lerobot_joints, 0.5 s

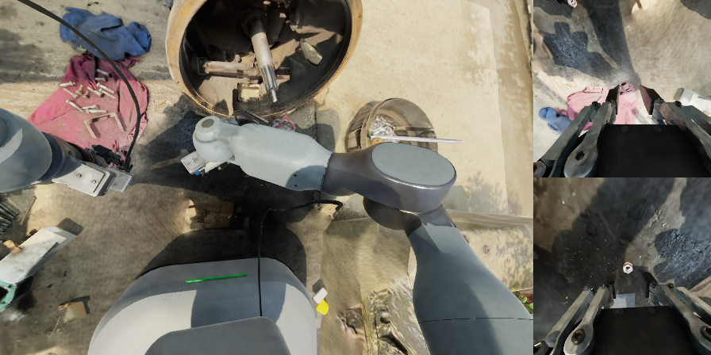R joints -9 80 -76 64 -7 -27 -52, 386 5 27, 0 0 -100, 82 57 0, 36. L joints 22 -29 44 -109 25 25 71, 328 250 188, 1 1 -100, -91 42 0, 35. Camera 284 1 759, 5 -24 -97, 0 -97 24
{"right_j1.pos": -8.7, "right_j2.pos": 80.3, "right_j3.pos": -76.3, "right_j4.pos": 63.9, "right_j5.pos": -7.4, "right_j6.pos": -26.9, "right_j7.pos": -51.9, "right_grip.pos": 35, "left_j1.pos": 22.3, "left_j2.pos": -29.3, "left_j3.pos": 43.5, "left_j4.pos": -109.4, "left_j5.pos": 25.0, "left_j6.pos": 24.5, "left_j7.pos": 70.8, "left_grip.pos": 35}

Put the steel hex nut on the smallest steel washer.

{"right_j1.pos": -9.6, "right_j2.pos": 81.0, "right_j3.pos": -76.7, "right_j4.pos": 60.9, "right_j5.pos": -7.6, "right_j6.pos": -24.6, "right_j7.pos": -50.9, "right_grip.pos": 35, "left_j1.pos": 22.3, "left_j2.pos": -29.3, "left_j3.pos": 43.5, "left_j4.pos": -109.4, "left_j5.pos": 25.0, "left_j6.pos": 24.5, "left_j7.pos": 70.8, "left_grip.pos": 36}
